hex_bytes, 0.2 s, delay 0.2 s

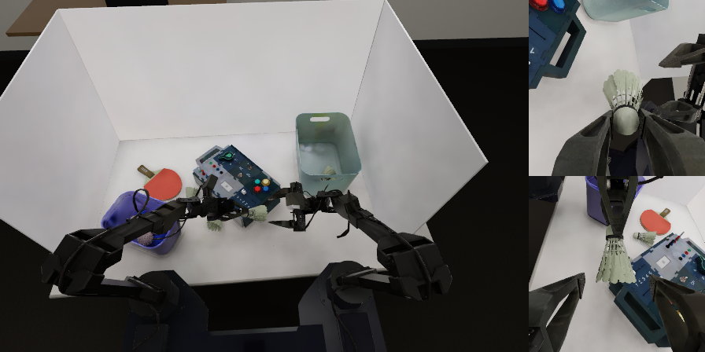R 26 816 409, -86 50 12, -4 -29 96, 70. L -68 826 407, 84 50 20, 54 -81 -22, 24. Camera 1054, 0 83 55, 100 0 0

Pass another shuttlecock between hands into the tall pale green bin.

7D17F99367F78047FD000800800800800800800E2B
